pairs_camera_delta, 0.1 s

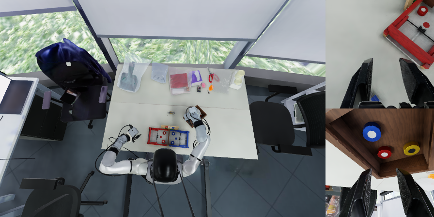R 274 53 1057, 40 20 89, -27 -91 32, 33. L -183 183 1024, 55 -17 82, 61 75 -25, 37. Camera 1122, 1 -32 -95

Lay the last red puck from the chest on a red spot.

R: position x=+6 y=-5 z=+5 rotation rx=+0.7 ry=+1.5 rz=+0.6 grip=-1 | L: position x=+0 y=+0 z=+0 grip=+1
